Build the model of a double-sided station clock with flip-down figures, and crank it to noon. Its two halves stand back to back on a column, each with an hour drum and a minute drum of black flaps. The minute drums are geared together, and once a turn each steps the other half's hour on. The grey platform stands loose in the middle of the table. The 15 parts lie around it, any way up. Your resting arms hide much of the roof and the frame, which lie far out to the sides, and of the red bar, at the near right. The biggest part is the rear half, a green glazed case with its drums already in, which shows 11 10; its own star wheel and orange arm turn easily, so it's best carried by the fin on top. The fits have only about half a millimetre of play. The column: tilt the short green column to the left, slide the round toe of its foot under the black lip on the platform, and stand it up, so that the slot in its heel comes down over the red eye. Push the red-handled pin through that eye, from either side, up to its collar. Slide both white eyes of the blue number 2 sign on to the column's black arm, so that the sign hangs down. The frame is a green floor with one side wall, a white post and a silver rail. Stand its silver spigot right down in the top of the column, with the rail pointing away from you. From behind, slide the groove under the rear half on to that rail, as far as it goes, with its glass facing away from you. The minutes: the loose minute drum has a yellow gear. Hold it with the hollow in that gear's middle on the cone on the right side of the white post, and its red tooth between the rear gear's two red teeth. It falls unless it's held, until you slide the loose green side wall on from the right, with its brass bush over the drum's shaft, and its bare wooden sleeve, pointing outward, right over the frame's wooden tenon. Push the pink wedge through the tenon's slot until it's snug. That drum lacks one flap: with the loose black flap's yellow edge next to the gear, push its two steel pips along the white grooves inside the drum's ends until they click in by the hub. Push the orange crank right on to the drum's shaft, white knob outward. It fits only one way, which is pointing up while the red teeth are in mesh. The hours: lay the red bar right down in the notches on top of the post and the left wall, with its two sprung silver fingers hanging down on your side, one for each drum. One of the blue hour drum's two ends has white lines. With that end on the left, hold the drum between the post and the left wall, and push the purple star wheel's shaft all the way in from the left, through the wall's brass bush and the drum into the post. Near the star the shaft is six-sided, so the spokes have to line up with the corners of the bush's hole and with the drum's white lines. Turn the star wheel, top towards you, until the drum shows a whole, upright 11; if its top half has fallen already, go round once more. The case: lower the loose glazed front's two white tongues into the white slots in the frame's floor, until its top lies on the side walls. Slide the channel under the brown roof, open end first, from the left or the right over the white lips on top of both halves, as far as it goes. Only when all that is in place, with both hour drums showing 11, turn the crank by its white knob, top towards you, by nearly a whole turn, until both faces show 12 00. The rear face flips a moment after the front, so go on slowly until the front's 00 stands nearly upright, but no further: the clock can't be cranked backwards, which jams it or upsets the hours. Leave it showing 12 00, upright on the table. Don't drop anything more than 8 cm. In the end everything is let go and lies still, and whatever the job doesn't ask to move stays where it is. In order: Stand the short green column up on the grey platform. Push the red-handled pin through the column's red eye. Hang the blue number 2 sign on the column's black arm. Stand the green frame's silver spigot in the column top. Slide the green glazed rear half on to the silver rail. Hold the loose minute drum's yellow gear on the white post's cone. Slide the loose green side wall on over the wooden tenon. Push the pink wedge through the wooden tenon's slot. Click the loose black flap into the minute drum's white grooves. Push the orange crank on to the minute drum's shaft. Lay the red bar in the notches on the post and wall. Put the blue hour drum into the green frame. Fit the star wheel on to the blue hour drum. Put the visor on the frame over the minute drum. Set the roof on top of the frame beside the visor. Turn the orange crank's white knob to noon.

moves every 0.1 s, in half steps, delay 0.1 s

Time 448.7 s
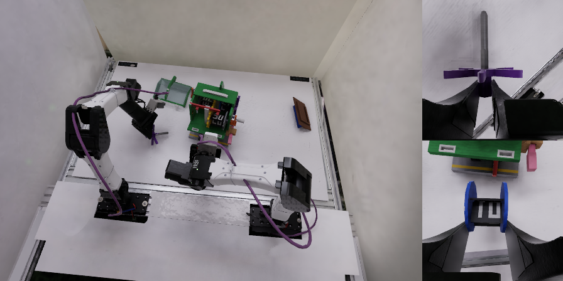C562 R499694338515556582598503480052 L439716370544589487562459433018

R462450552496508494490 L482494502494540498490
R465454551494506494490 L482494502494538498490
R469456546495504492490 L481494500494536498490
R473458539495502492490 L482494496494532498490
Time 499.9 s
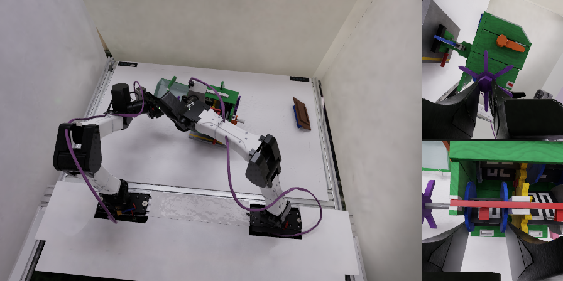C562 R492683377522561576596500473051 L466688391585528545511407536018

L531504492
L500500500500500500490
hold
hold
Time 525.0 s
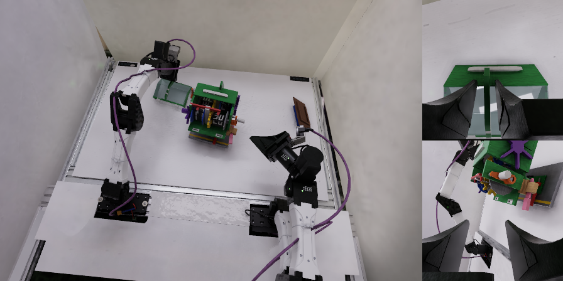C562 R543670345448510585542590515056 L460714456523573565594500466029

L505508504
L505504498
L505500498
L504498499
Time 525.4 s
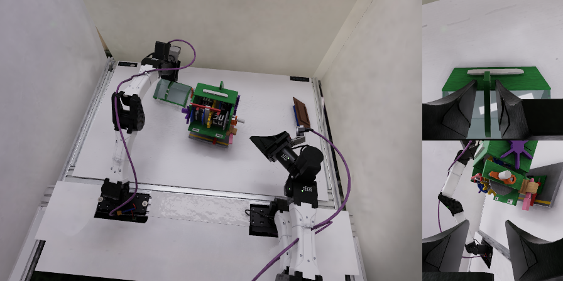C562 R543670345448510585542590515056 L460716456523573564594500466029

L504498499
L505498498
L505500498
L505502498
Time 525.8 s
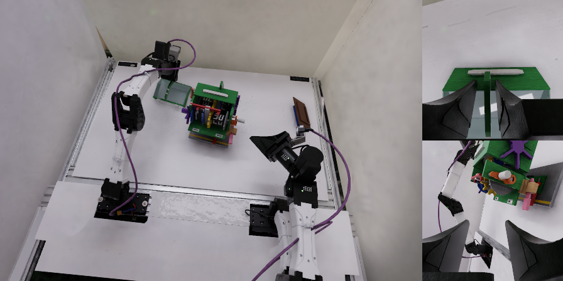C562 R543670345448510585542590515056 L460715456523573565594500466029

L505500498
L503500497
hold
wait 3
L500500500499498502470
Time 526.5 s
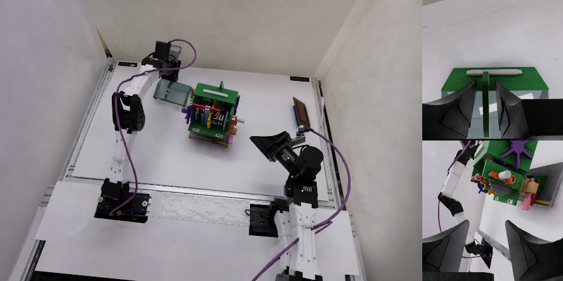C562 R543670345448510585542590515056 L461715456523573565594500466029

L500502500499498502470
L500500500499500502482
L500500500500500500493
L500500500500500500493
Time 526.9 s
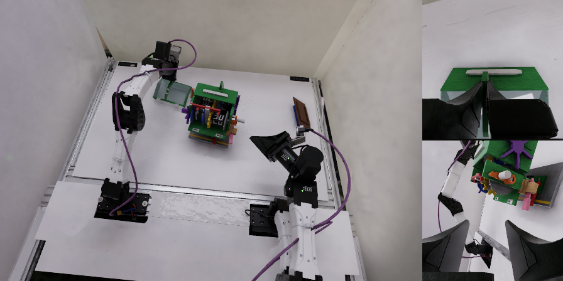C562 R543670345448510585542590515056 L460716456522573565594500467008

L500500500500500500493
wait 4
L495474485
L489448473
L483420453504500499493
L478392437507500498493
L477358422518500496493
L487360455526500492493
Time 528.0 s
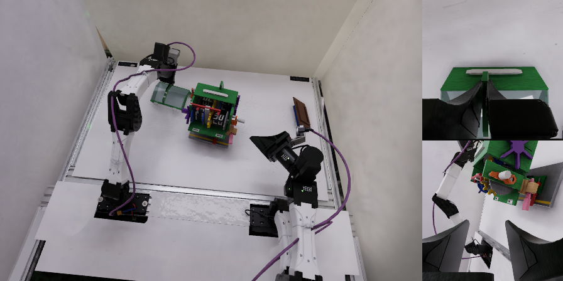C562 R543670345448510585542590515056 L458714448521577560594500467008

L488340455538502490493
L491332461547502487493
L487338436546502489493
L492360459540502489493
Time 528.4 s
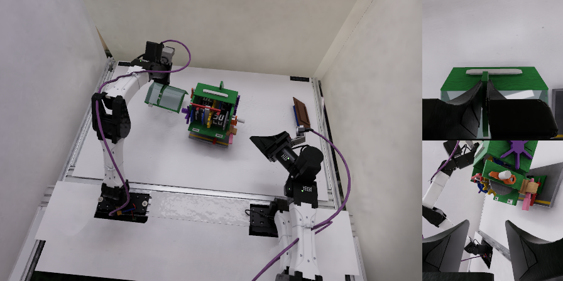C562 R543670345448510585542590515056 L455701436522574564594501467008

L495348462545502488493
L493350459547504487493
L487358429542504490493
L485342418545504488493
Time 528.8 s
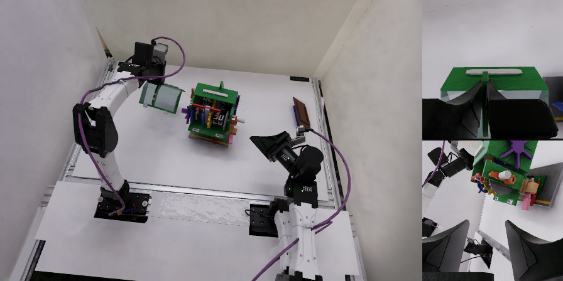C562 R543670345448510585542590515056 L453687426524565572594502467008

L494358451542504490493
L495362449542504490493
L492374444539504491493
L491380420538500490493
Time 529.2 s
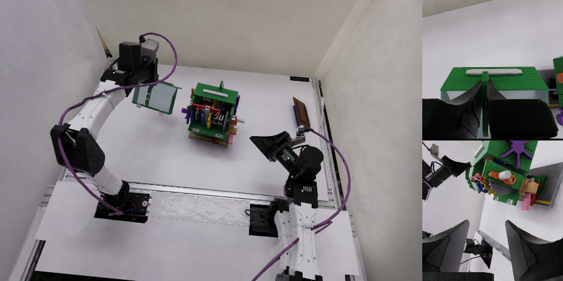C562 R543670345448510585542590515056 L450670415526554580594503467008

L491362407543498488493
L499352397546494485493
L504360395547490483493
L519396405543490481493
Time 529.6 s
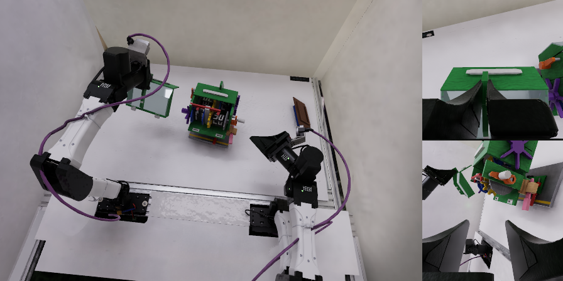C562 R543670345448510585542590515056 L450654401528540587595504468008

L529428419539490480493
L534444436539488480493
L542446449542488479493
L546438455547488475493
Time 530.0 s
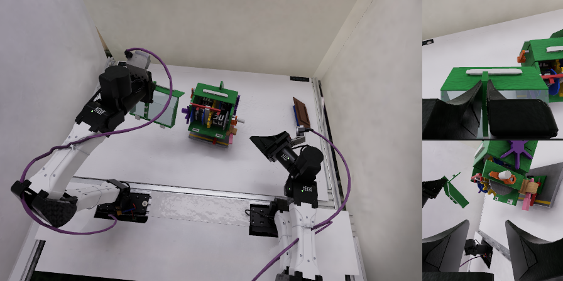C562 R543670345448510585542590515056 L457648384531529591594505467008

L546430455553486472493
L546426455554486468493
L544424454553484466493
L540422455553484466493
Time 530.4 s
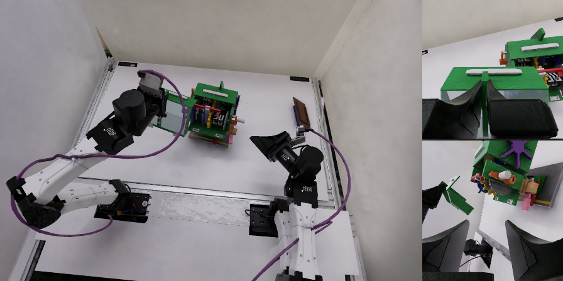C562 R543670345448510585542590515056 L469648374534514593593506465008

L537434456549482464493
L536444458546482466493
L538454459542484466493
L520456475532484471493
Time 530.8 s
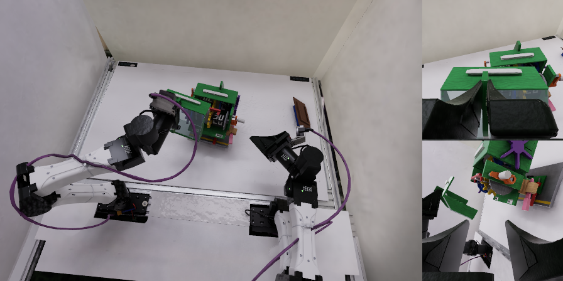C562 R543670345448510585542590515056 L480647366534495594594507466008

L518470479527486472493
L518478479525488471493
L532496471523492472493
L528498474518496479493
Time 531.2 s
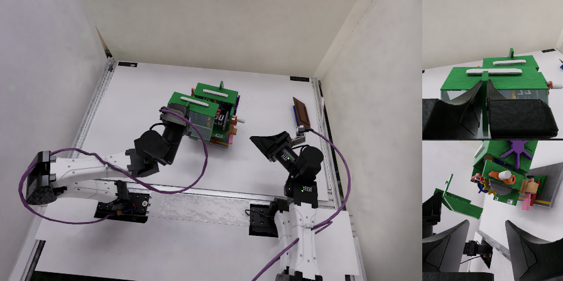C562 R543670345448510585542590515056 L487649362529484594596505472008

L516492480516496478493
L503482486515494476493
L505486485514496478493
L510494484512498483493
